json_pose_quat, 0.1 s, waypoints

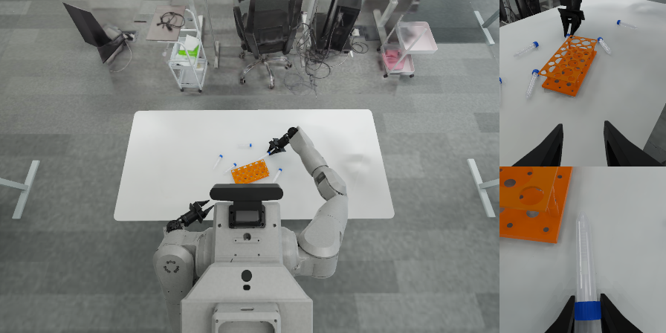R 585 -140 21, -33 66 -67, 89 45 2, 21. L 225 198 189, 60 -71 -37, -77 -64 0, 34. Camera 24 -8 1321, 34 0 -94, -1 -100 0
{"right": {"position": [0.585, -0.140, 0.021], "rotation": [0.341, -0.475, -0.782, -0.218], "gripper": 0.021}, "left": {"position": [0.225, 0.198, 0.189], "rotation": [0.239, 0.749, -0.350, 0.510], "gripper": 0.034}}

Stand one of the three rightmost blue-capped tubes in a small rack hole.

{"right": {"position": [0.579, -0.123, 0.077], "rotation": [0.303, -0.430, -0.817, -0.238], "gripper": 0.011}, "left": {"position": [0.225, 0.198, 0.188], "rotation": [0.240, 0.748, -0.350, 0.509], "gripper": 0.036}}
